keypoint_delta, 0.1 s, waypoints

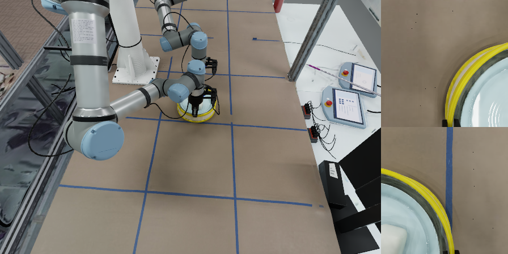R 24 925 727, 0 100 0, -7 0 -100, 10. L 42 927 937, 0 100 0, -7 0 -100, 11. Camera 996, 0 82 57, 100 0 0

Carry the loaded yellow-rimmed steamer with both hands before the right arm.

R500500500502500527498500473 L500500500498500473502500527
